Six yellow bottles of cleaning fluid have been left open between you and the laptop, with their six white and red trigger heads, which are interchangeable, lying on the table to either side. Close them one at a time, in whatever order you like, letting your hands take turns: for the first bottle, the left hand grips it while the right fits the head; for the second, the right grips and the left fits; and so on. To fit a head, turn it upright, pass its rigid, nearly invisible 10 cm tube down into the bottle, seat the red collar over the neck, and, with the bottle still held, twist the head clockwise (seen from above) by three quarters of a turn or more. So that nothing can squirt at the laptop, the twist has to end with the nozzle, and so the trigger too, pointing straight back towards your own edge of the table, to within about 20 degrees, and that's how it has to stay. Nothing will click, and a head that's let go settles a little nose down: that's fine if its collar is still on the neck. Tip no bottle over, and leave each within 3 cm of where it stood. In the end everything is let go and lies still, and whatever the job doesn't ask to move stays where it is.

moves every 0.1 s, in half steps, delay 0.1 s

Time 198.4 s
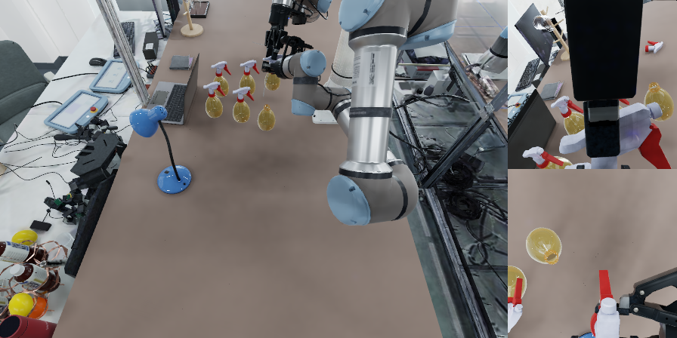C555 R513664495480581445537455419049 L510672492460557571590540518035

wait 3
R502500498500500502500
R504500496500498504500
R504500496500498504460
R506500495500498502460
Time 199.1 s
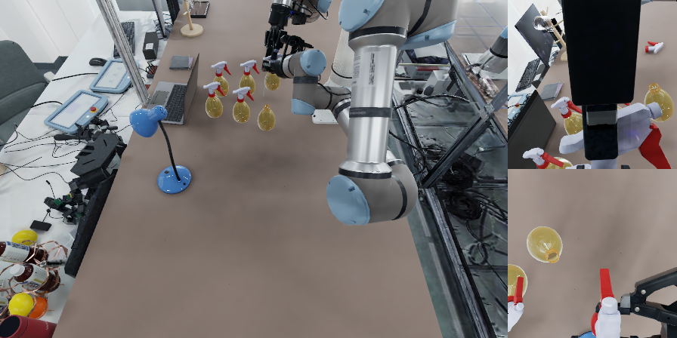C555 R513664495479581446537455419049 L510672492460557571590540518035

R506498495498498502460
R506498495
R504498496498500500460
R504498498500500500475
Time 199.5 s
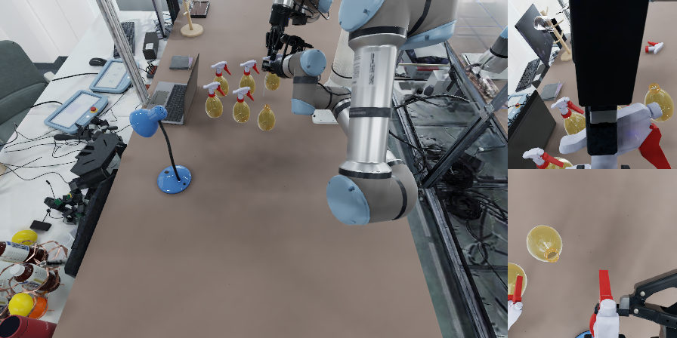C555 R513664495478581445538455419022 L510672492460557571590540518035

R502498500500500500483 L500500500500500500517
R502498500500500500483 L500498500500500500517
R502498500500500498483 L500498500500500500517
L500498500500500500517
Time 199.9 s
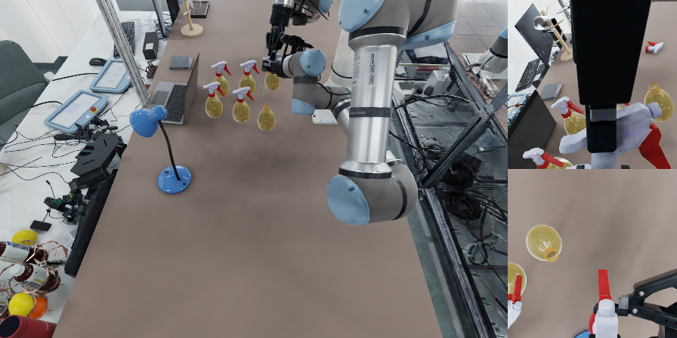C555 R513663495478581445538455419018 L510672492460557572590540518039

L500498498500500500513
hold
R503476514 L515476471
R507456530 L531454441
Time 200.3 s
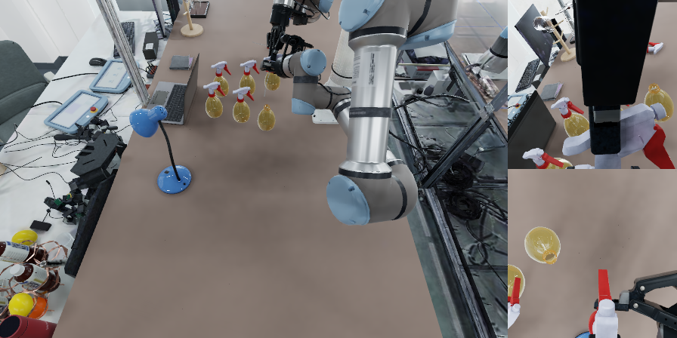C555 R514663495479581445538455419017 L510672492460557572590540518052

R514436543 L547432416498500500535
R519422553 L557418399498500500535
R514438543 L547434418500500500535
R511456531 L533454443500500500535
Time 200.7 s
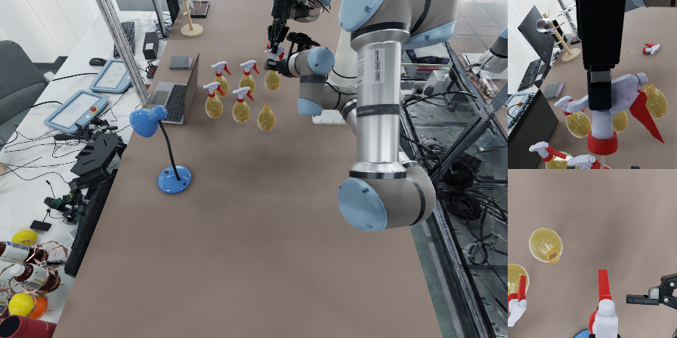C555 R515657499479581445537455419017 L515665484460558571590540518059

R506474518 L519474468500500500522
R503488510 L511486483500500500507
R500494504 L505494492
L502498496
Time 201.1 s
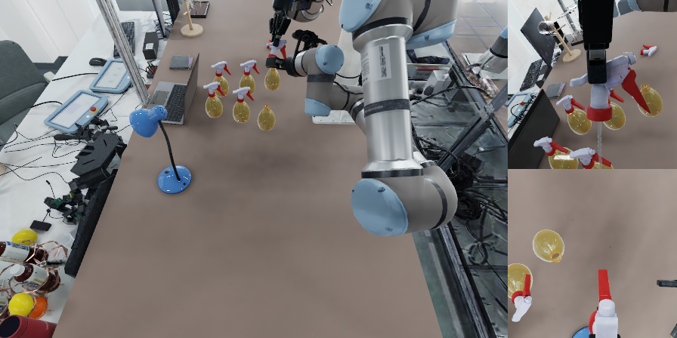C555 R516653502479581445537455419017 L518660478460557571590540518087

hold
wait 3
L496512504502498498500
L489544509506492495500
L480592518511482489500
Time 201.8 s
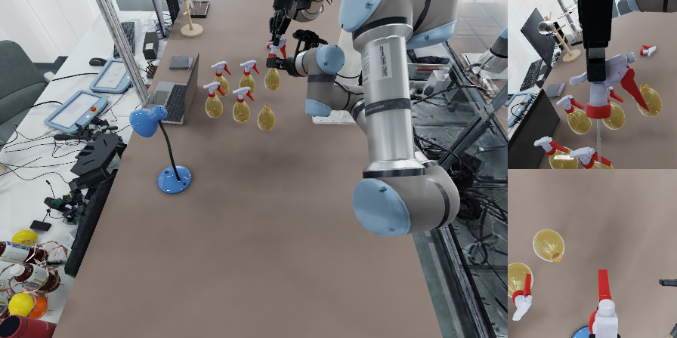C555 R516653502479581445538455419017 L518661478460557571590540518087

L472646527517472482500
L471696531524462478500
L479734530530454473500
L492758525535450469500
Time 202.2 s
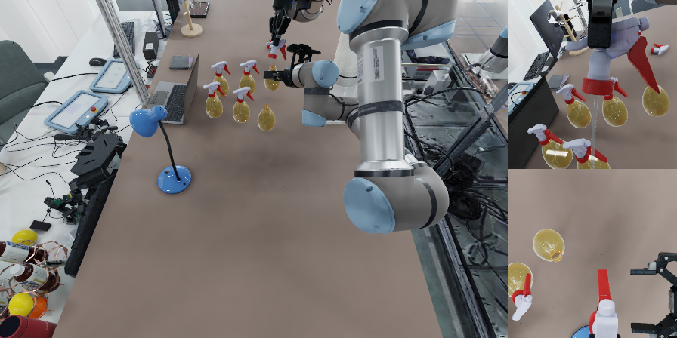C555 R516653502479581445538455419017 L515676480456556571590533530087

L500704518528460475500
L513704511530460475500
L524698502530460475500
L534694495530460475500
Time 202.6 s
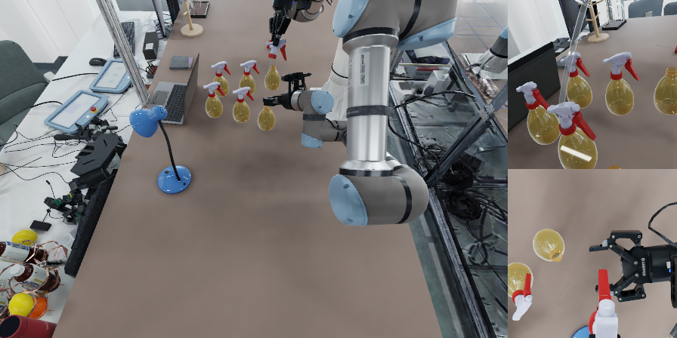C555 R516653502479581445538455419017 L514703483449552569585518549087

L537676491528464477500
L535636491522472482500
L525590492515482487500
L516552497509488493500
